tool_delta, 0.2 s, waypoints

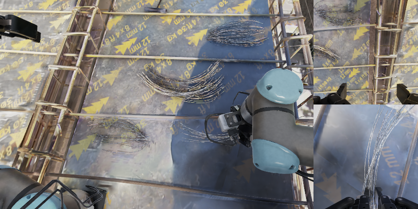R 221 675 203, 0 100 0, -22 0 97, 15. L -326 344 335, 4 89 46, -99 -3 14, 87. Camera 767, -5 91 42, 100 6 0

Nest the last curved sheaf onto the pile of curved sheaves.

R505512501500501503486 L500500500500500500501
